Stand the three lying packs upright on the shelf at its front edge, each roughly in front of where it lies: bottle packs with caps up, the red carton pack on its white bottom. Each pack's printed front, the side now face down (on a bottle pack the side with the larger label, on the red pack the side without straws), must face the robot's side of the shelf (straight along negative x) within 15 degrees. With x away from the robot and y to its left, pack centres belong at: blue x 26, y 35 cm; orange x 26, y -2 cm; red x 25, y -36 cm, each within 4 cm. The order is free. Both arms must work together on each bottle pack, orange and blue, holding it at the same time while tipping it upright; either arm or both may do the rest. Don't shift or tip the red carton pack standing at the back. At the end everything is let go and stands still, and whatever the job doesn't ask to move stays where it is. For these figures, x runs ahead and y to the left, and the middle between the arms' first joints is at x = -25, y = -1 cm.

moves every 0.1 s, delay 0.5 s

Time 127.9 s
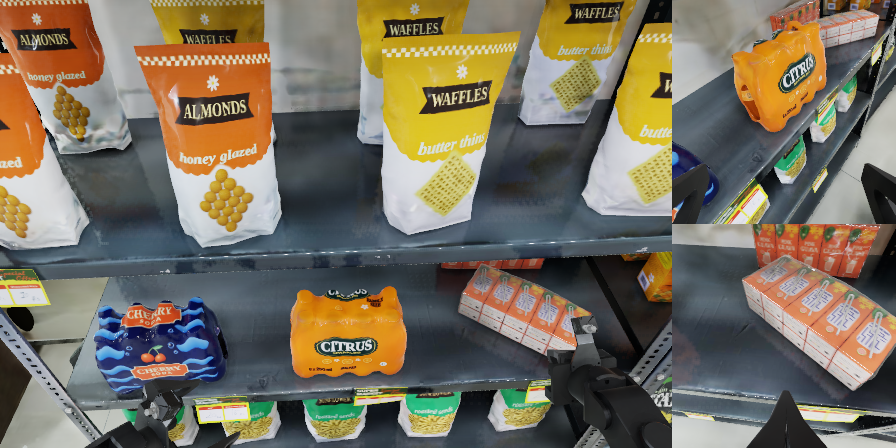C543 R589686364488555583599500514000e638651262 L454673334564535569568516429099e384659234

R527515511502510500500
R530518510501511501500
R521511507500507500500
R515506510501504500500
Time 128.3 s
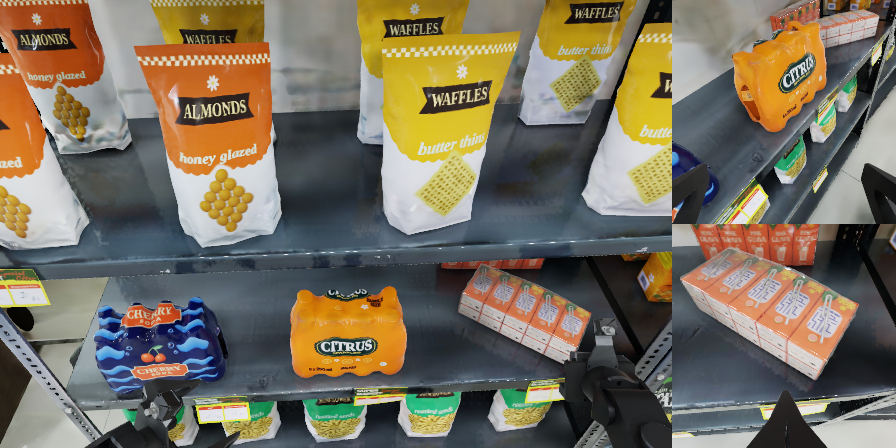C543 R600691366504556583600500496000e636654261 L454673334564535569568516429099e384659234

R511505513503502501500
R511506513502502501500
R510507510
R508503511
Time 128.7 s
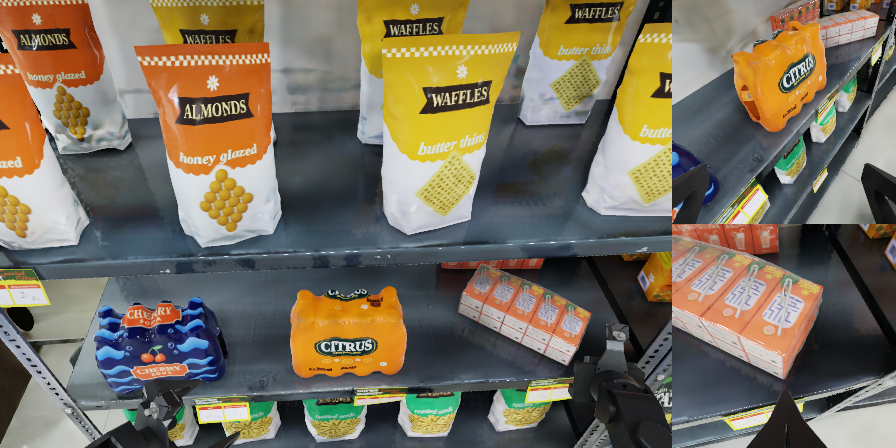C543 R610699368513557581599499484000e633658261 L454673334564535569568516429099e384659234

R505502509
R503502508
R502501508
R503501509
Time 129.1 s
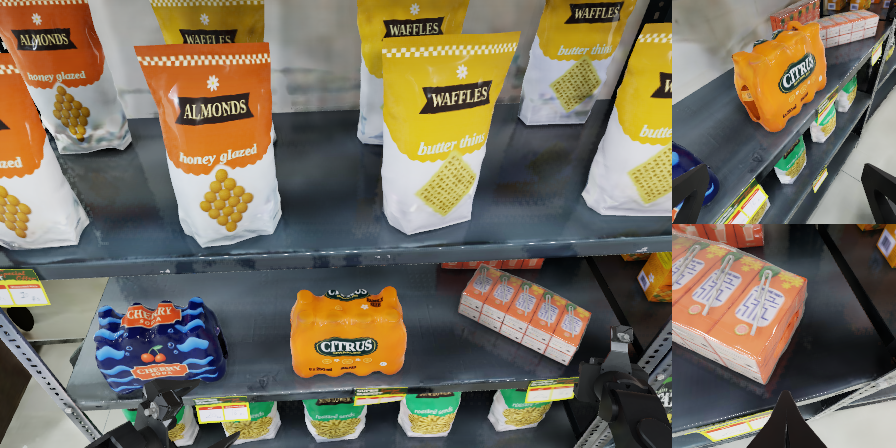C543 R614703370515557581598498483000e633659262 L454673334564535569568516429099e384659234

R502501509
R501500507
R498498506
R496497505
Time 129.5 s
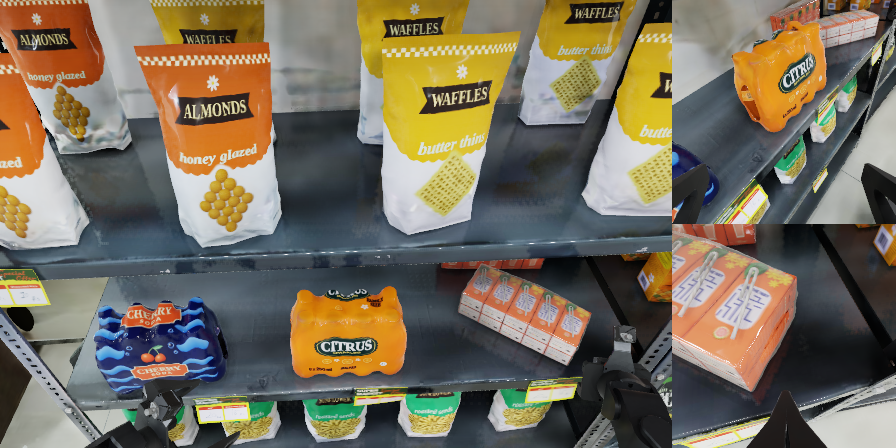C543 R617705372516556581598498482000e632660263 L454673334564535569568516429099e384659234

R496496505
R496497505
R497497504
R499498502
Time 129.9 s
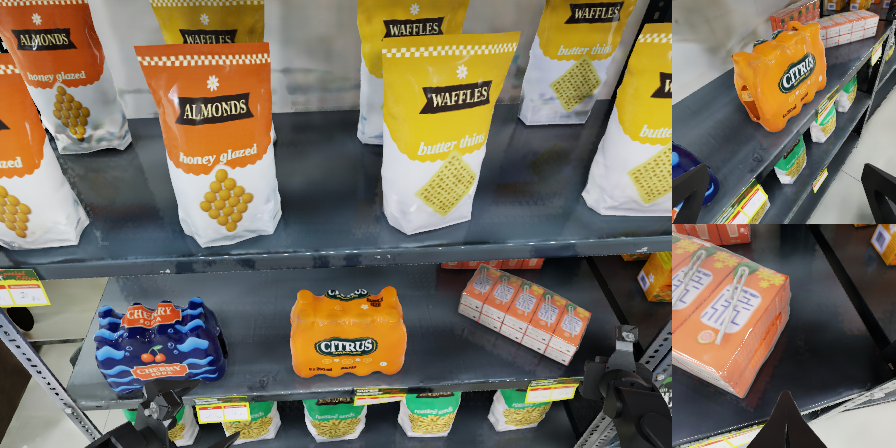C543 R619706373516556581598498481000e632660264 L454673334564535569568516429099e384659234

R500498501
hold
hold
R499502506
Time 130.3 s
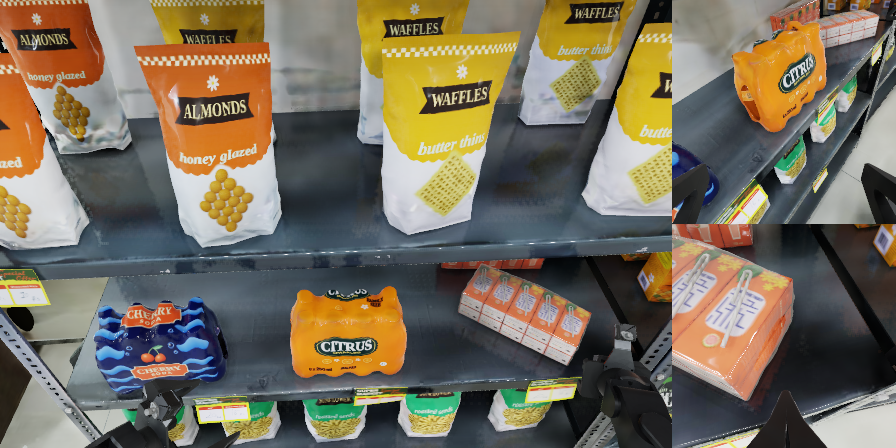C543 R618706374516556582598499481000e631661264 L454673334564535569568516429099e384659234

R498505512
R497508515
R498511513
R497509508
R497505505
R494503500
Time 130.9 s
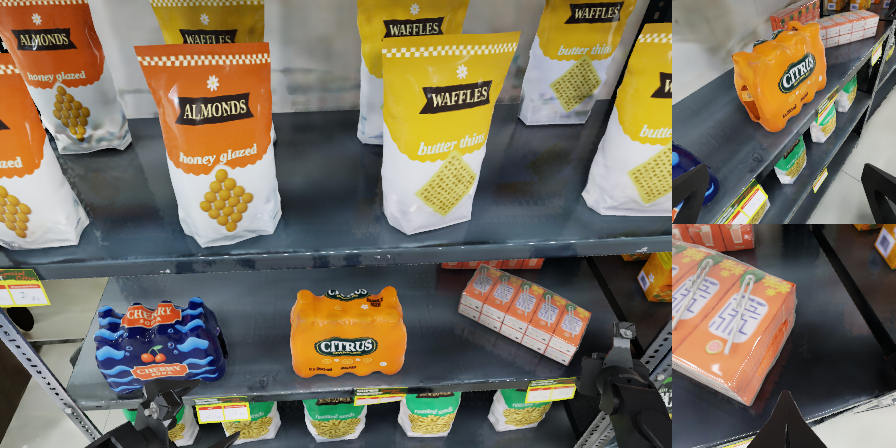C543 R617706376516555582598500481000e631661265 L454673334564535569568516429099e384659234

R492502498
R489502496
R485502495
R482502494
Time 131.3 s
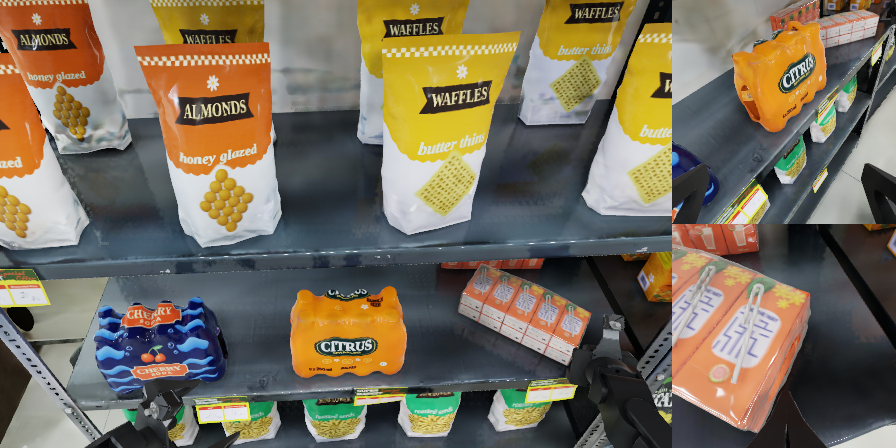C543 R616708381515555582598501481000e628664270 L454673334564535569568516429099e384659234

R481504493
R483505494
R480505495
R478505494
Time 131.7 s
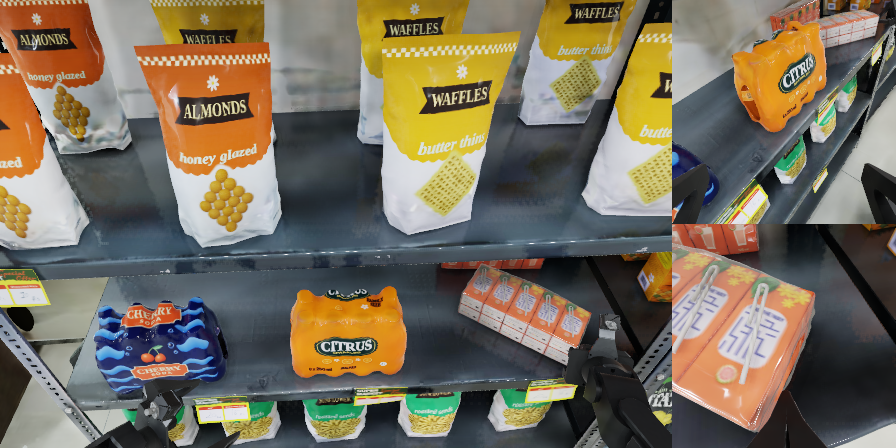C543 R614708381517555582598500480000e627665270 L454673334564535569568516429099e384659234

R476505494500497501500
R479505495500497501500
R481505496499497501500
R482504496499497500500
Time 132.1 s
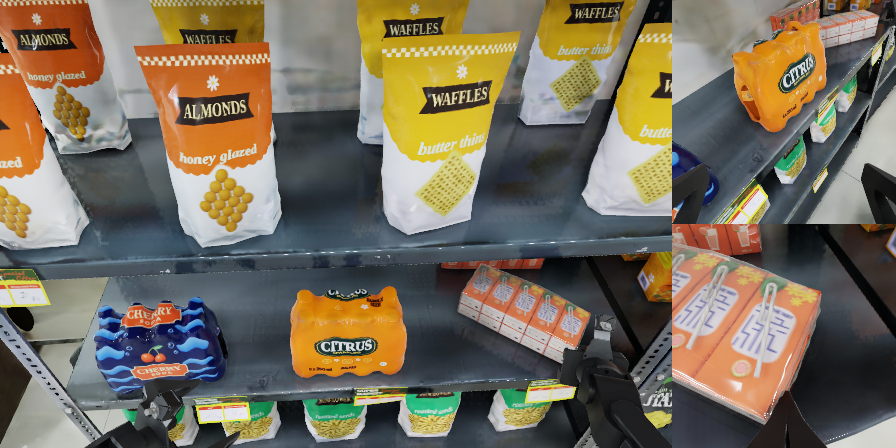C543 R612707380519554582598499478000e626666270 L454673334564535569568516429099e384659234

R480503496500497500500
R478503496500497501500
R481503497499496501500
R485503497499496500500
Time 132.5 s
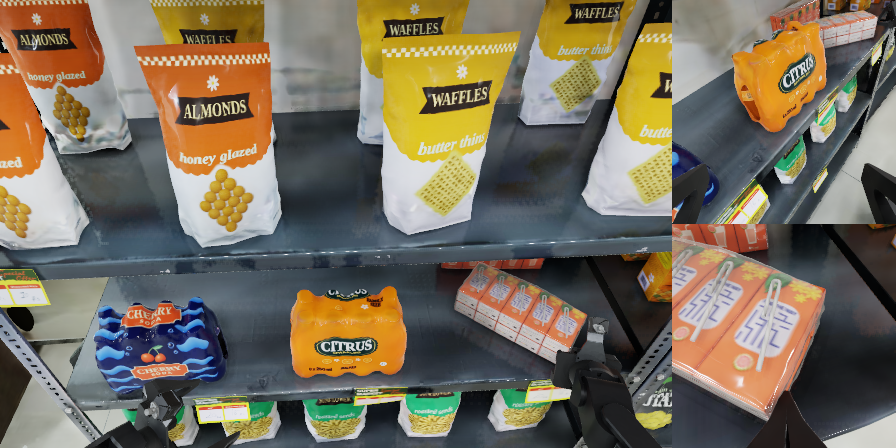C543 R609708379519554582597500478000e625667270 L454673334564535569568516429099e384659234

R489503497
R490503497
R491502498
R491502498
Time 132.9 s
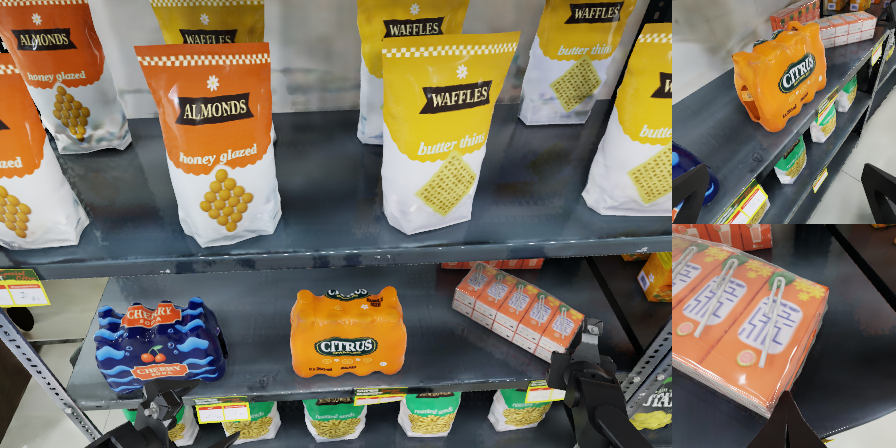C543 R607708378519554582597500477000e624668270 L454673334564535569568516429099e384659234

R492502498
R494502498
R497502498
R498502499
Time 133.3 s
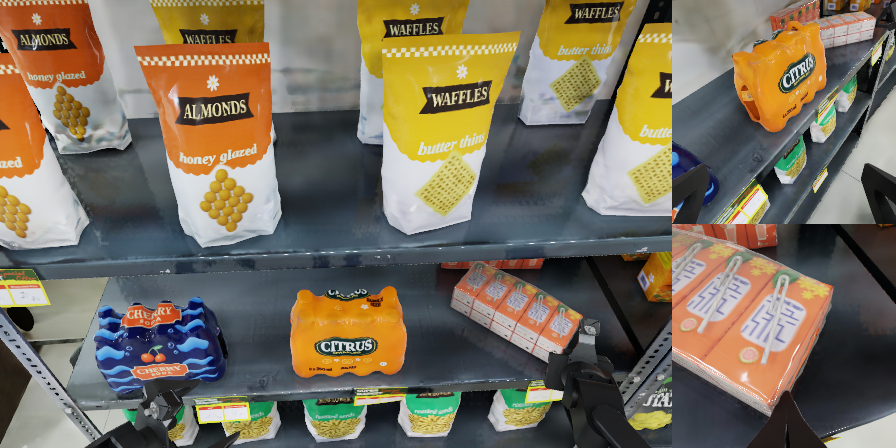C543 R606708378518555582598500478000e624668270 L454673334564535569568516429099e384659234

R499501499
hold
hold
R503482496495498501500
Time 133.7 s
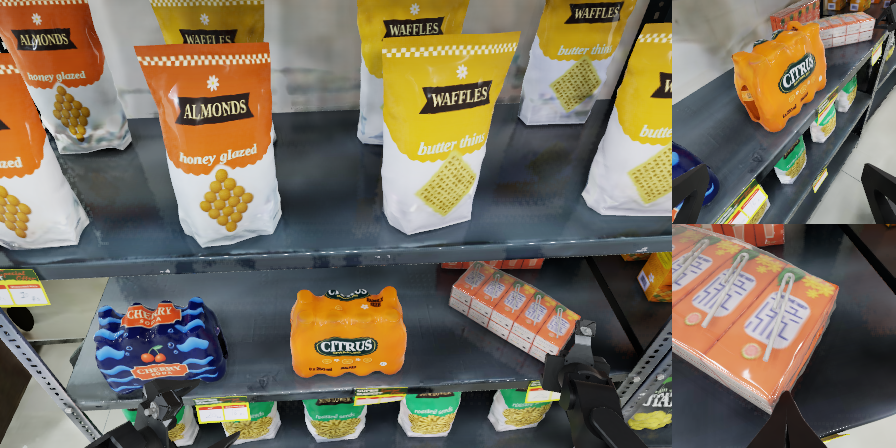C543 R604708378517555582598499480000e625668270 L454673334564535569568516429099e384659234

R507462492491495502500
R514450509491492501500
R523453525490493499500
R528467540493495499500
R531487539493496498500
R535502534490499497500
R534502535490499498500
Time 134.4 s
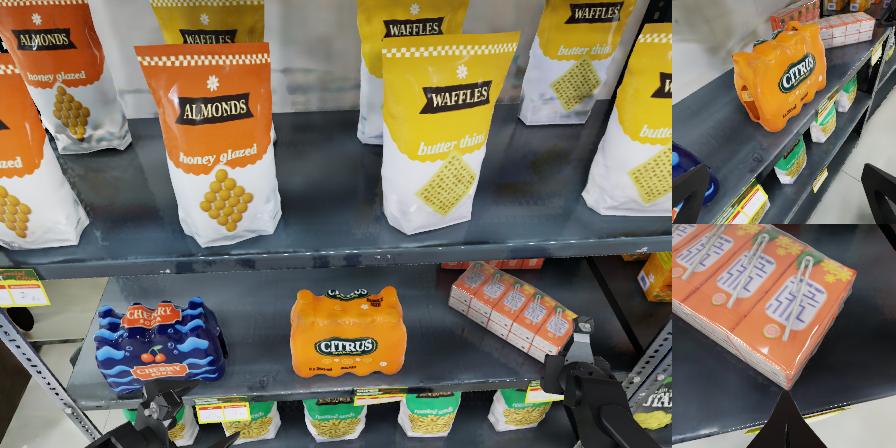C543 R600705374508566574599501488000e628664271 L454673334564535569568516429099e384659234

R531497538492498500500
R530498536493500500500
R528500523495503500500
R525501518495502500500
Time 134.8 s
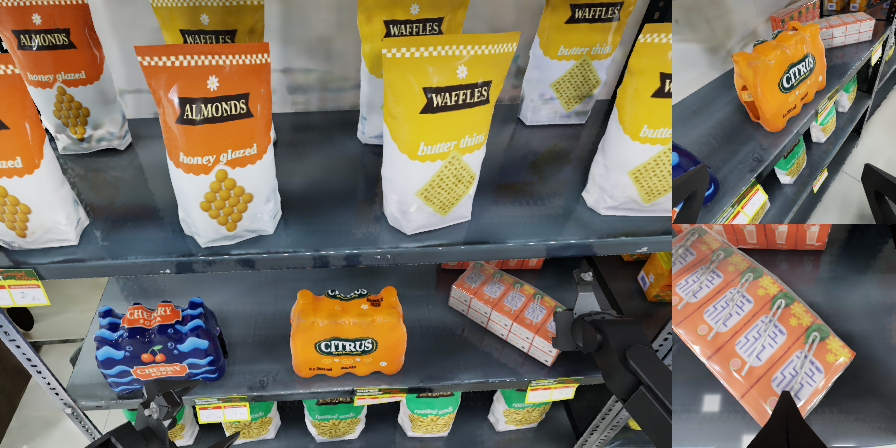C543 R603695387498575566600500504000e631654283 L454673334564535569568516429099e384659234

R522501516495501499500
R522497519496503500500
R519494516497502500500
R521497512498502499500
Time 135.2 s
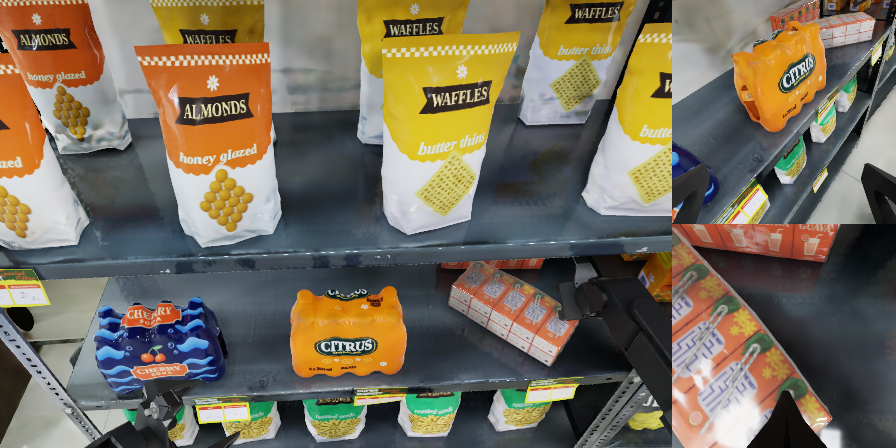C543 R608695400494582557599499512000e627649296 L454673334564535569568516429099e384659234

R519498508498503499500
R518498507498503500500
R515495509
R517495509499503500500
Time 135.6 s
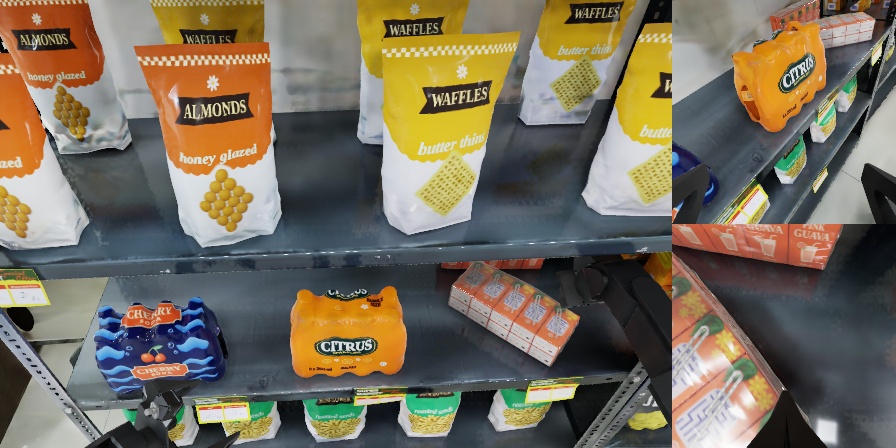C543 R610696406491585552599500517000e624646304 L454673334564535569568516429099e384659234

R516495508498502500500
R516495506499503499500
R514495503500504499500
R513496500500504500500
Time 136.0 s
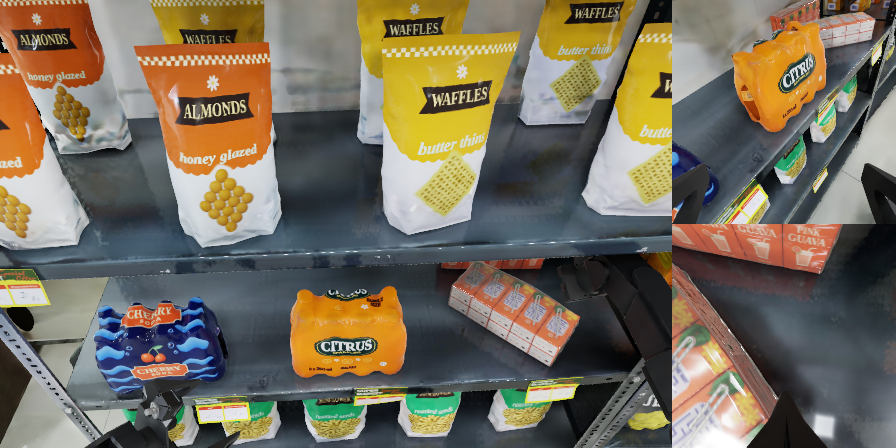C543 R612697409491587548598500519000e622643309 L454673334564535569568516429099e384659234

R512496500500503500500
R512496501501503500500
R512495501501504500500
R510495501
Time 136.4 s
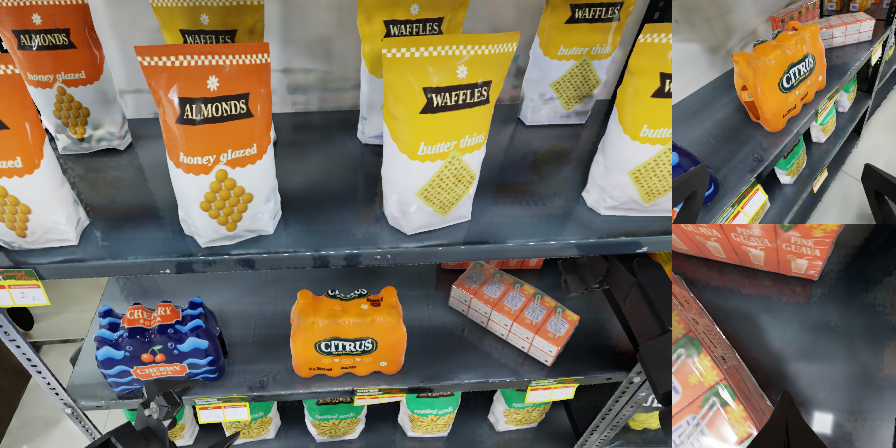C543 R613697412490588547598500520000e619641312 L454673334564535569568516429099e384659234

R506495501
R505496501
R504497500
R504498500
R503498500
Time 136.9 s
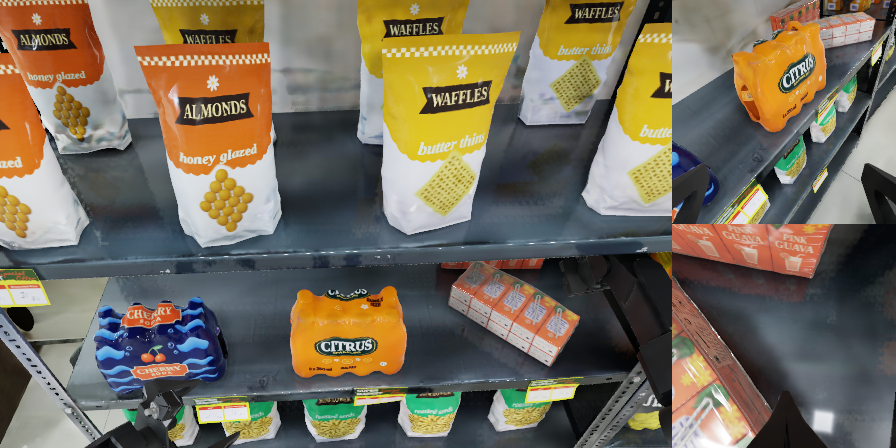C543 R614697412491588547598500518000e619641312 L454673334564535569568516429099e384659234

R502498500
hold
hold
hold
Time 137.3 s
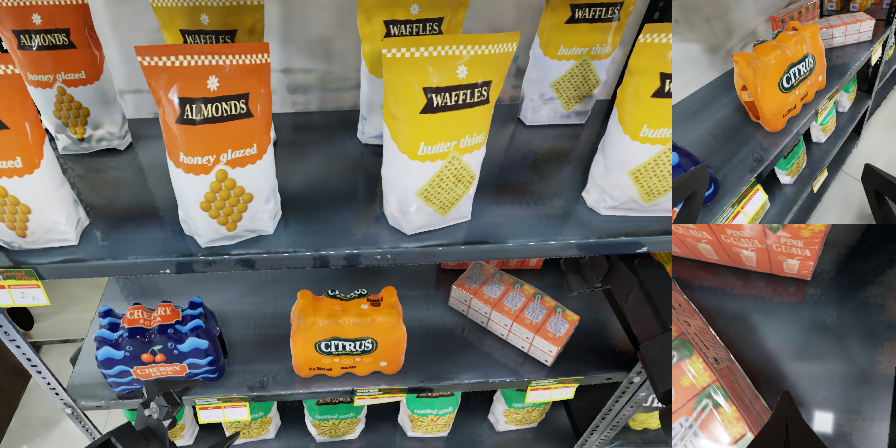C543 R614697412491588547598500518000e620641312 L454673334564535569568516429099e384659234

hold
R499511498
R499523495
R499534491
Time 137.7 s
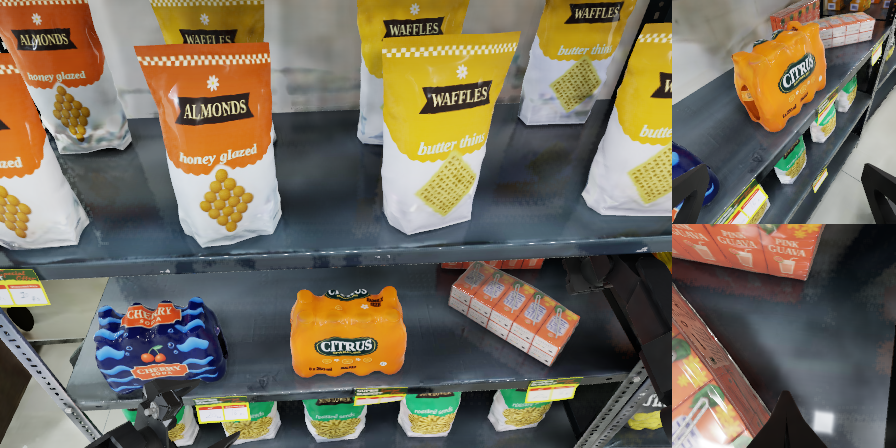C543 R615696412492588547599500517000e620641312 L454673334564535569568516429099e384659234

R498543487496500500500
R490533485496499500500
R482519485497499500500
R481509486
R485503488500498501500
R485505485499500501500
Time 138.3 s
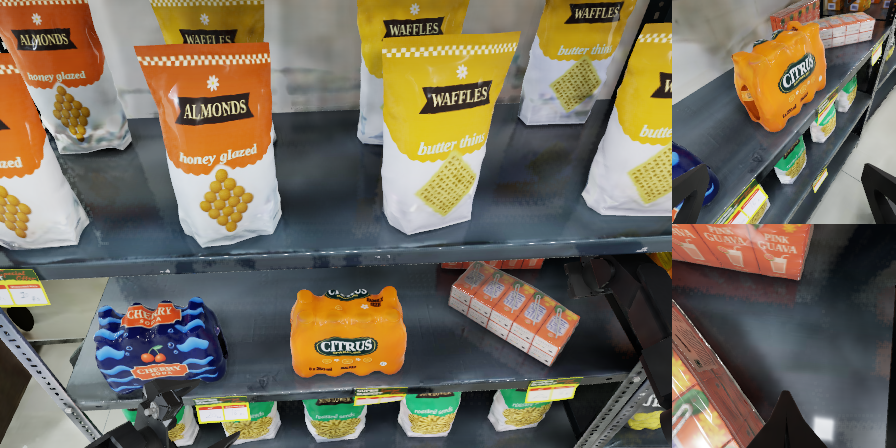C543 R617701412492586550599500516000e620642311 L454673334564535569568516429099e384659234

R483508482
R479510480498499501500
R477512478498500501500
R474512477498500501500
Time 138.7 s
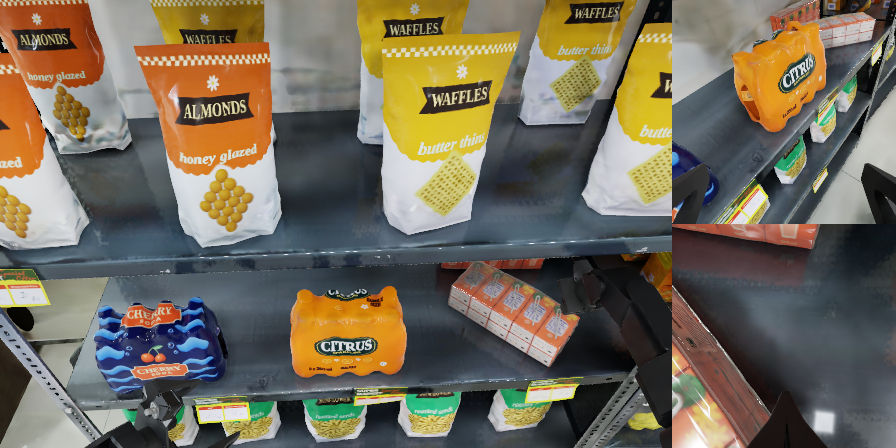C543 R614706407494587548599499515000e620646308 L454673334564535569568516429099e384659234

R473513477497499501500
R472514478497499501500
R471515478497500501500
R469515478497499501500
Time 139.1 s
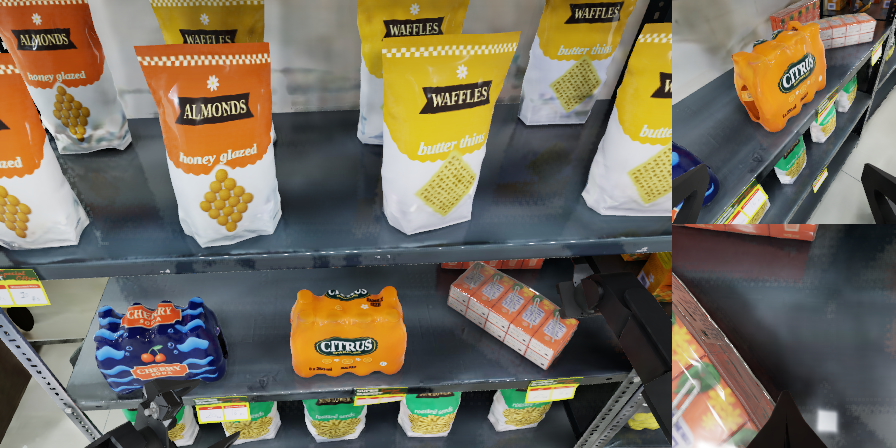C543 R612704403496587550600499510000e623649303 L454673334564535569568516429099e384659234

R467515479497498501500
R467515481497498502500
R465515481497499502500e491519491
R463515483498499502500e489521493
